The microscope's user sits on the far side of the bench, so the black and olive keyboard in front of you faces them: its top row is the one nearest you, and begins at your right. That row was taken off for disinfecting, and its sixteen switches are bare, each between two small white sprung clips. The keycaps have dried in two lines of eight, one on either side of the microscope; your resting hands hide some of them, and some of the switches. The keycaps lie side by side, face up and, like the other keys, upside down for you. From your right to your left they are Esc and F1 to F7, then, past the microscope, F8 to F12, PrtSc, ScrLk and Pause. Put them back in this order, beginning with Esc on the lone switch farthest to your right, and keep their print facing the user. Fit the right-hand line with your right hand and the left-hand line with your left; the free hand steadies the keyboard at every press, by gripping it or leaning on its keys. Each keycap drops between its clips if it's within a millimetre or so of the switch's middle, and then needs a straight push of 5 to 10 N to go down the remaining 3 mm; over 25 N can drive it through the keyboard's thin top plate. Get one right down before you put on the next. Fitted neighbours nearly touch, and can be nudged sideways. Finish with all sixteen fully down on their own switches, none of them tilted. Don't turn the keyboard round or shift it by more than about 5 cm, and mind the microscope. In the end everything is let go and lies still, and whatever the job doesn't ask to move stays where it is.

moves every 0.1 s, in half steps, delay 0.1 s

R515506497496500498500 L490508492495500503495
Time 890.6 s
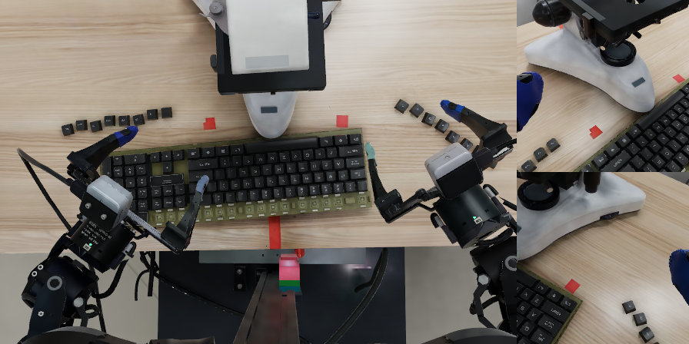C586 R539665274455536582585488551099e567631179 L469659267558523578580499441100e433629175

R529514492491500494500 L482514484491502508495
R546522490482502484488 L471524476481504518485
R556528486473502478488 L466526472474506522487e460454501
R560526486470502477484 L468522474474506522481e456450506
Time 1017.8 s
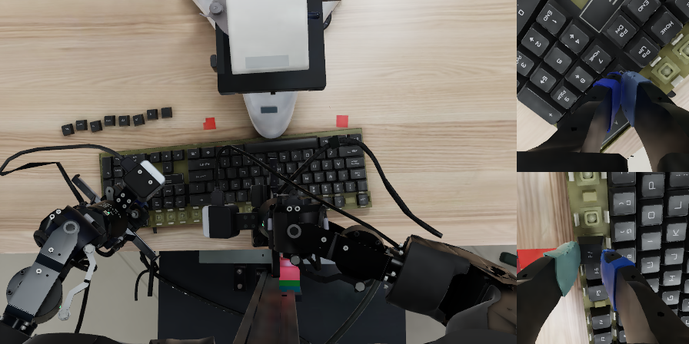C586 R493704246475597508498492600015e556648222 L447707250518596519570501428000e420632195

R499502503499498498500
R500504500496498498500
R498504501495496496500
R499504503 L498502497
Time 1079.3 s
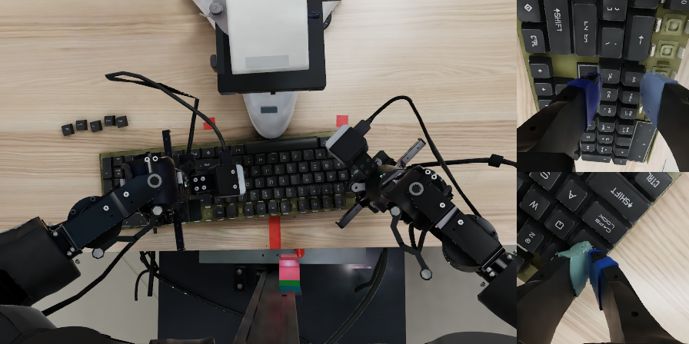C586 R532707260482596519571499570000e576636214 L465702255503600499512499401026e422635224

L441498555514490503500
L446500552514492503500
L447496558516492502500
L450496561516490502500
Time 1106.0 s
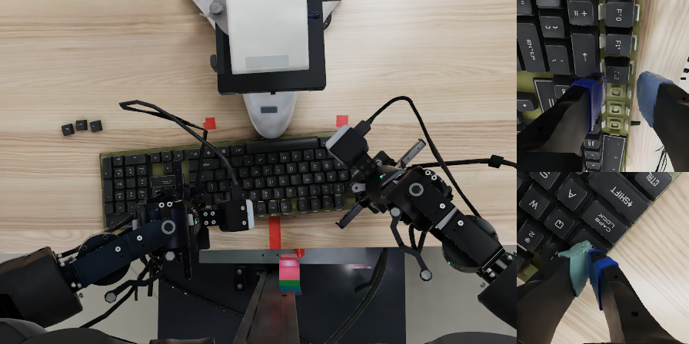C586 R532707260482597519571499570000e576636214 L468705245502600503507503400021e422636218

L498496504
L498496504
L499496503
hold
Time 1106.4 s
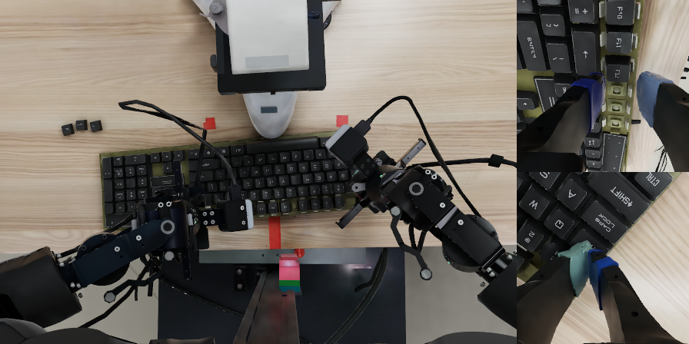C586 R532707260482597519571499570000e576636214 L468705245502600503507503400021e422636218

hold
hold
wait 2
R501502497 L498502501491494497479
R501504494 L498504501481488494479
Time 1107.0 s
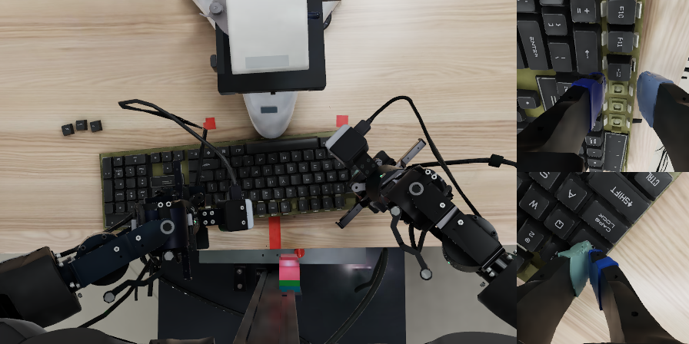C586 R532707260482597519571499570000e576636214 L469704244504600500507500400009e421636218

R503504493 L495506506488492496492
R503506491 L493508505494500502500
R505506489 L501508497494504502500
R504506488 L504508499494506502500
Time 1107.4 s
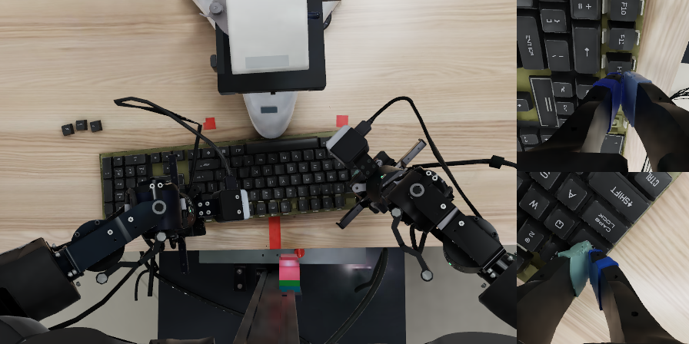C586 R532707260482596520571499570000e576636214 L468705245505600494510494401000e422636220

R504506488 L501510494494504502500
R504506488 L500510493
R504506488 L499512488
R502506489 L501512487
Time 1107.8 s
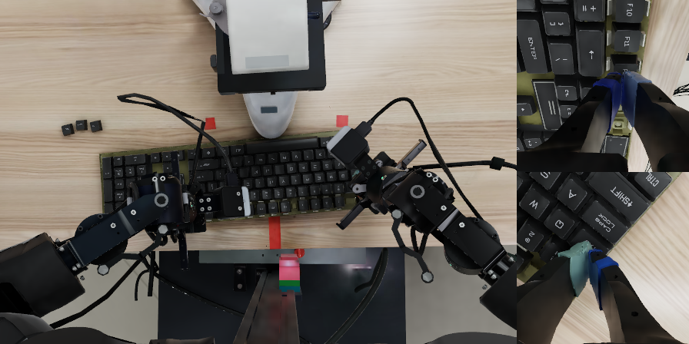C586 R532707260481596521571499570000e577636214 L468706246504600493509492401000e422637221

R502506489 L500512486e498496504
R504506488 L500512483e498496504
R505506489 L500510486
R504506488 L500510486
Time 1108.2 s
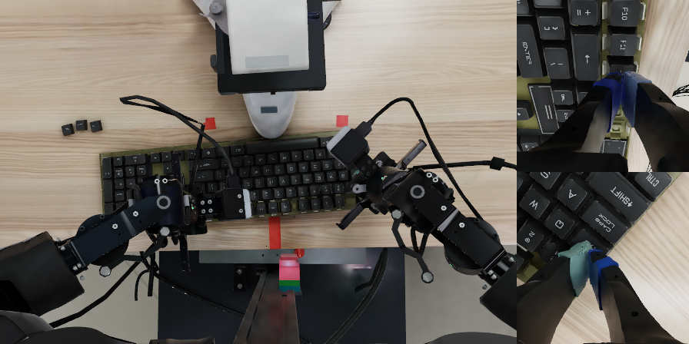C586 R532707260481596521571499570000e577636214 L468707245504600493508492401000e422636221

R503506491 L500510486
R502506489 L500508486
R503504493 L500506490
R499502496 L503504493
R500502500 L504504495
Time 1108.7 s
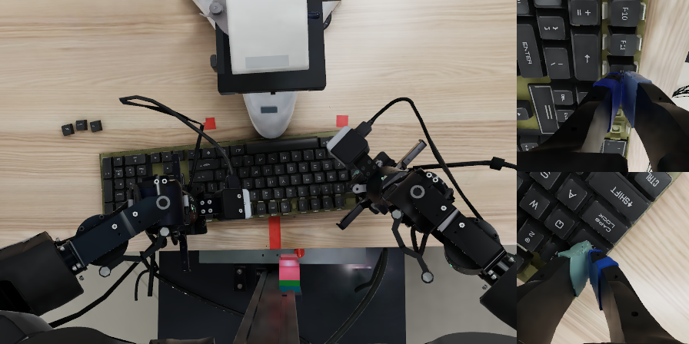C586 R532707260481596520571499570000e576636214 L468707245504600493509492401000e422636221

R498500504 L501504497
L501504497
L501504497
L501504494
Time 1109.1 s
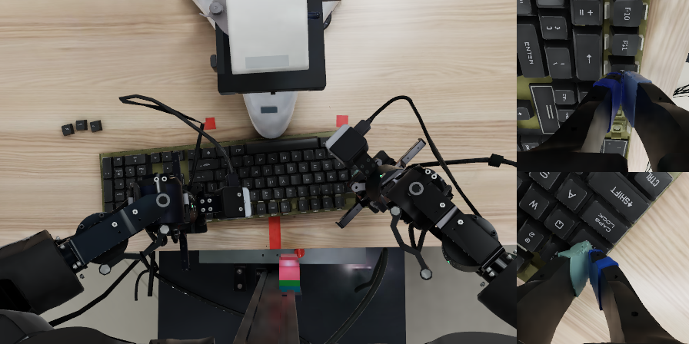C586 R532707260482597519571499570000e576636214 L468707246504600492509492401000e422636222

L501504494
L501504494
L501504494
L501504494
L501502494
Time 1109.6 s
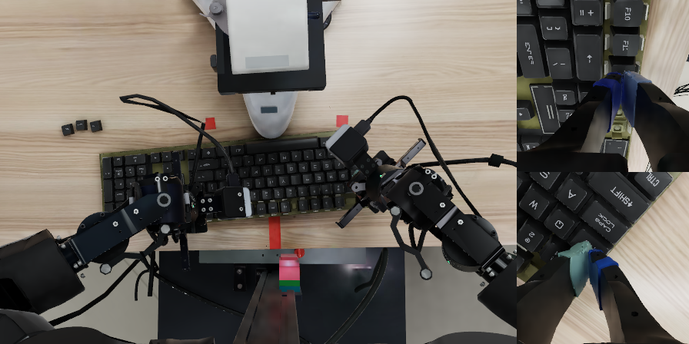C586 R532707260482597519571499570000e576636214 L468707246504600492508492401000e422636222

L501502494
L501502497
L501502497
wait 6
L499488498
L497474499
L477470516503498501526
L457474539507496500526
L440482558514488503519
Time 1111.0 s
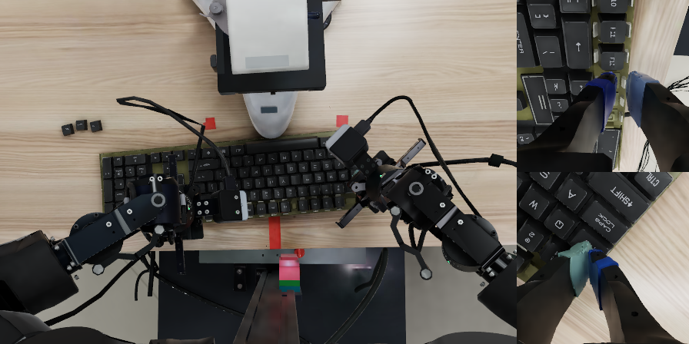C586 R532707260482597519571499570000e576636214 L465704245503599490508490401015e421634222

L440488561517484503500
L443492551515484504500
L441492552516484506500
L440492558517482503500
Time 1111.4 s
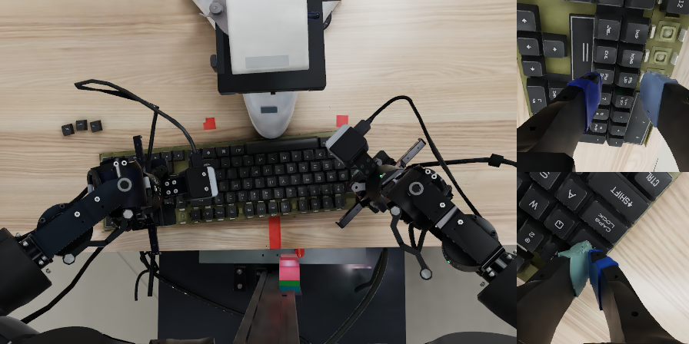C586 R532707260482597519571499570000e576636214 L455703253502600497517497401026e417630221

L438494562518482505500
L437494564518482505500
L442494564518482505500
L440492565518482505500
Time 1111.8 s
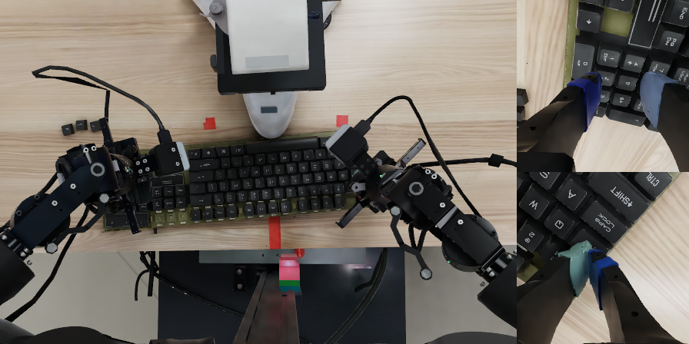C586 R532707260482597519571499570000e576636214 L445703263500600506527506404026e415627221

L442494564518482505500
L443494565516482506500
L448496562515484504500
L470494545513490501500
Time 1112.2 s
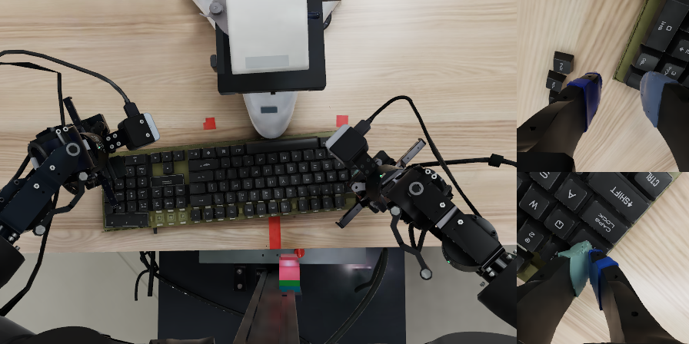C586 R532707260482597519571499570000e576636214 L434704273495599515538516409026e415627222

L476498536507494500500
L480502535504496499500e504496519
L477500537506496501500e503496522
L481502525
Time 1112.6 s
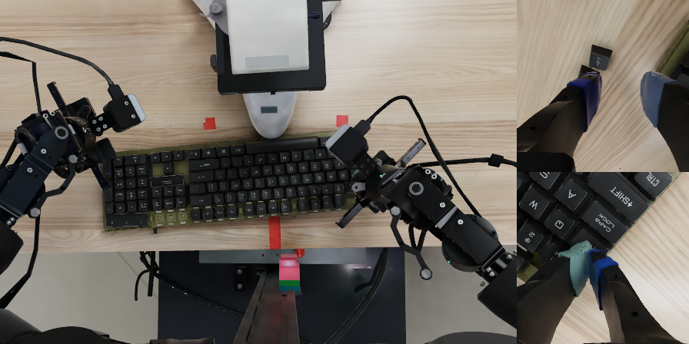C586 R532707260482597519571499570000e576636214 L429705279494598518541519411026e416627225

L487502521
L490502517
L494498516
L497502509502504499500
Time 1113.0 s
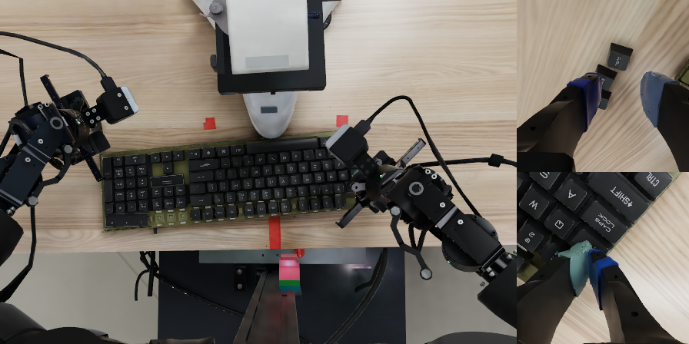C586 R532707260482597519571499570000e576636214 L426706282493598519542520411026e417627227

L501506509500510500500
L499510506497514499500
L500504507497510499500e501492516
L497498507e499490513
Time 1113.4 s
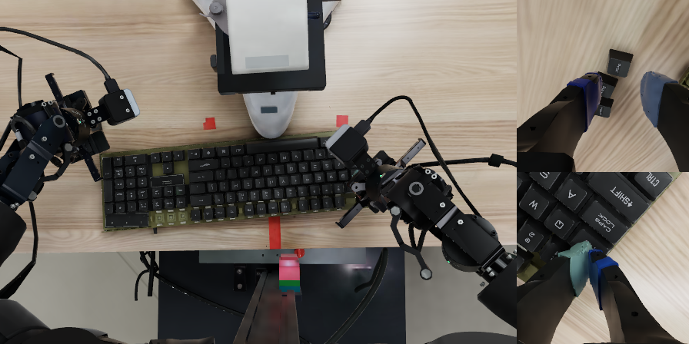C586 R532707260482597519571499570000e576636214 L426709282495599516535517408026e418628228

L498494508
L498494508
L500494507
L500494507
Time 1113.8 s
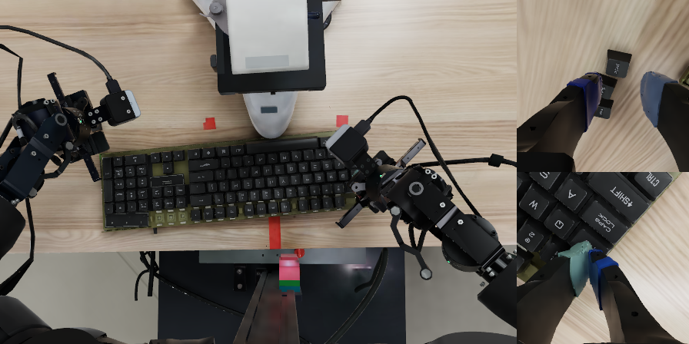C586 R532707260482597519571499570000e576636214 L426709282495599516534517408026e418627230

L502494506
L501496504
L498498504
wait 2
L494510502497510499500
L488520501493518500500
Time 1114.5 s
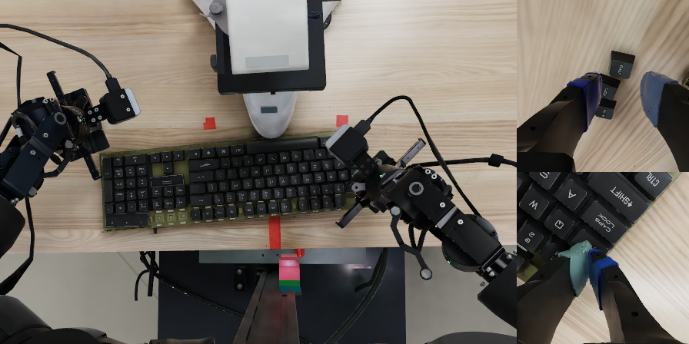C586 R532707260482597519571499570000e576636214 L426709283496598518533518407026e418627230

L485524496491518501500
L497524495491516501500
L498516497494510502500
L501510497496506501500
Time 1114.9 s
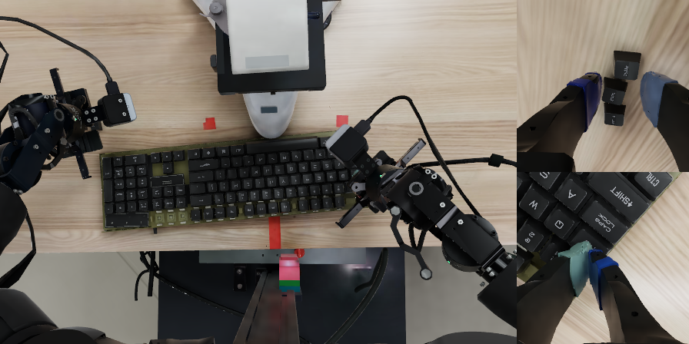C586 R532707260482597519571499570000e576636214 L424712283497599513523514404026e420628233

L501506497
L501504497
L503504498498502501485
L501504497498502501485
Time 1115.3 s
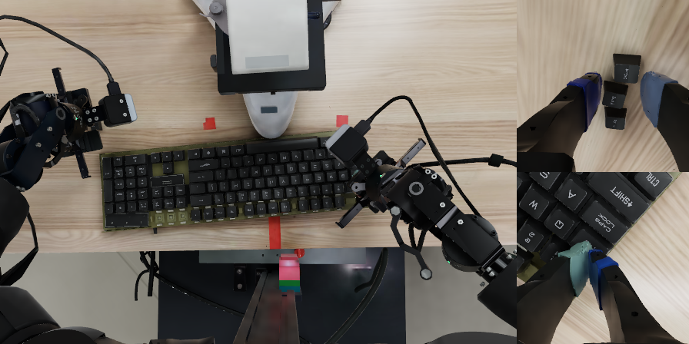C586 R532707260482597519571499570000e576636214 L424713283497599513522513403023e420628233

L502504496498502501491
L501504497
L501504497
hold
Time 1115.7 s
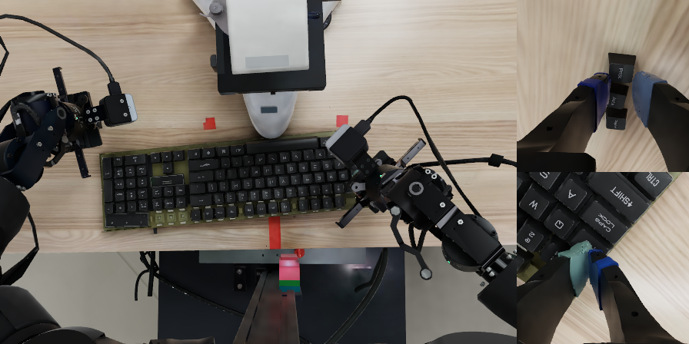C586 R532707260482597519571499570000e576636214 L424713283497599512521513403015e420628234

L501488497500500500507
L501472497
L511454488
L519444482505500497500
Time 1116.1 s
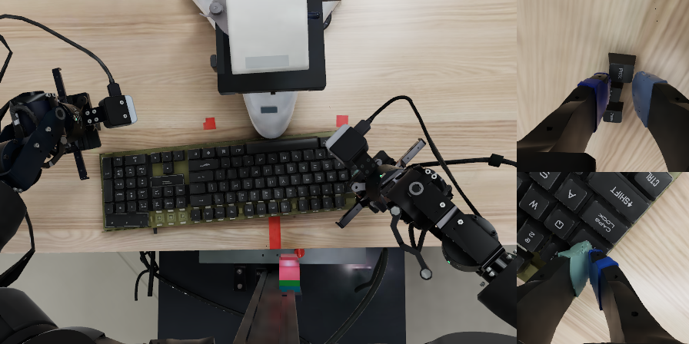C586 R532707260482597519571499570000e576636214 L424710282496599511521512403015e419627232

L538456467505500494500
L545474452505500494500
L548484453503502493500
L545488452504500495500
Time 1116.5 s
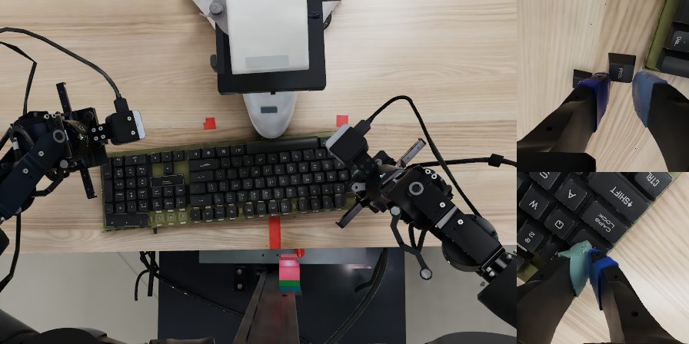C586 R532707260482597519571499570000e576636214 L432704273499599513521513403015e413622225

L547488451507498495500
L550492446504500495500
L553492447503500493500
L554494448503500493500
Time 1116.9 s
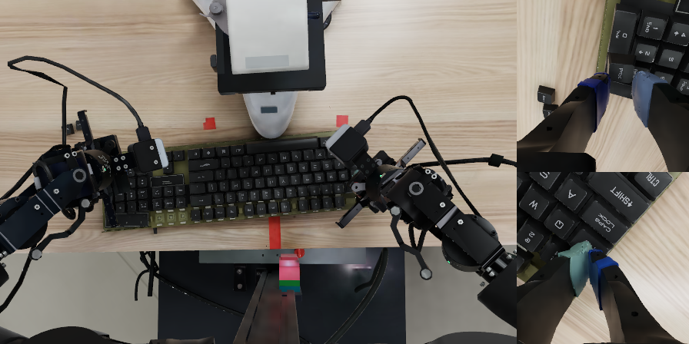C586 R532707260482597519571499570000e576636214 L442702264502598518523517404015e411621220

L553496447
L554498448502500496500
L557498452504500495500
L558498453501502494500e509524477
